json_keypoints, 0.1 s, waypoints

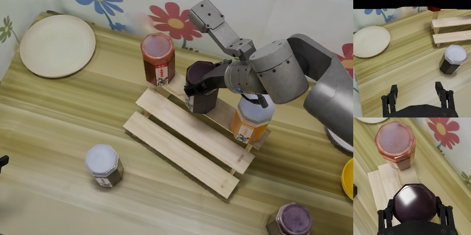R 517 78 231, 32 47 -82, 82 -57 0, 71. L 259 439 212, 76 -32 -57, -39 -92 0, 72. Camera 129 23 906, 39 11 -91, 28 -96 0
{"right": {"points": [478.4, 22.3, 330.1, 479.5, 103.9, 231.1, 554.2, 52.5, 231.2]}, "left": {"points": [168.3, 477.6, 280.1, 241.3, 396.8, 211.7, 277.0, 482.0, 211.6]}}

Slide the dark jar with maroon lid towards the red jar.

{"right": {"points": [504.3, 41.5, 341.7, 493.5, 119.9, 243.5, 565.5, 91.5, 243.5]}}
